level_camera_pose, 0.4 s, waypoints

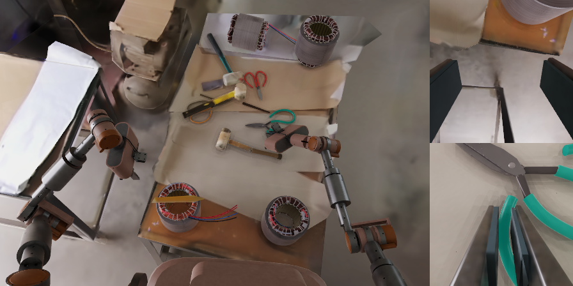R 247 1312 702, -34 78 53, 84 0 55, 8. L -225 1119 472, 19 98 -6, -7 -5 -100, 56. Camera 1329, 2 89 45, 100 -2 0
R562828426466578553584500555008 L444780368519598494493495400056

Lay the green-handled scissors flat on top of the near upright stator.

R562822424465578552583500555000
